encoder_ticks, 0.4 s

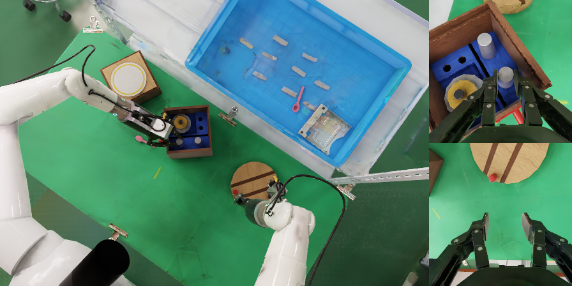R joints 141 -61 -133 61 -44 -76 116, 394 -206 188, -5 21 -98, -17 -97 -19, 49. L joints -113 43 109 -67 41 52 -5, 443 102 128, 15 -64 -76, -98 -19 -3, 24. Camera 329 -141 1539, 13 10 -99, 60 -80 0
3657,1353,536,2739,1551,1181,3373,49,765,2540,3290,1286,2510,2641,1991,24

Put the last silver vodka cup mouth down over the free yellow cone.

3657,1353,536,2739,1551,1181,3373,50,768,2542,3287,1288,2509,2641,1995,13
